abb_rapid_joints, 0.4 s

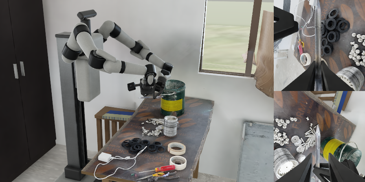R joints -58 34 -63 -84 -75 -72 4, 372 -25 280, -30 57 -76, -36 67 65, 25. L joints -40 38 -49 -79 -28 -60 -38, 419 26 247, -13 -76 -63, -30 64 -71, 9. Camera 908 -1658 924, -32 88 -34, 94 34 0
T_ROB_R: MoveAbsJ [-58.4,34.1,-62.7,-83.6,-75.3,-72.3,3.7], vmax, fine, tool0;
T_ROB_R: g_MoveTo 24.6;
T_ROB_L: MoveAbsJ [-40.3,38.5,-49.2,-79.1,-27.9,-60.3,-37.8], vmax, fine, tool0;
T_ROB_L: g_MoveTo 9.1;

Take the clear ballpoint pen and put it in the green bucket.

T_ROB_R: MoveAbsJ [-56.5,33.0,-64.4,-85.2,-80.4,-65.9,-0.7], vmax, fine, tool0;
T_ROB_R: g_MoveTo 36.0;
T_ROB_L: MoveAbsJ [-46.6,46.4,-52.6,-84.0,-22.4,-58.3,-42.5], vmax, fine, tool0;
T_ROB_L: g_MoveTo 0.0;
